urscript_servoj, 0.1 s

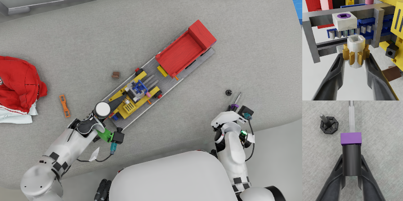R joints 10 -5 -4 -4 31 -35 16, 208 -262 12, 60 -42 -68, -69 -71 -16, 11. L joints -57 42 -86 12 35 10 -13, 302 64 98, 43 -81 -39, -17 35 -92, 21. Camera 204 9 1023, 9 -3 -100, -22 -97 1
servoj([0.1777, -0.0849, -0.0734, -0.0716, 0.5479, -0.6080, 0.2874]) # right
rq_move(188) # right
servoj([-0.9969, 0.7405, -1.5084, 0.2091, 0.6023, 0.1722, -0.2304]) # left
rq_move(125) # left

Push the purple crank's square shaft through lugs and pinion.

servoj([0.1904, -0.0936, -0.0682, -0.0927, 0.5479, -0.5999, 0.2917]) # right
rq_move(255) # right
servoj([-0.9965, 0.7371, -1.5090, 0.2110, 0.6045, 0.1729, -0.2309]) # left
rq_move(255) # left
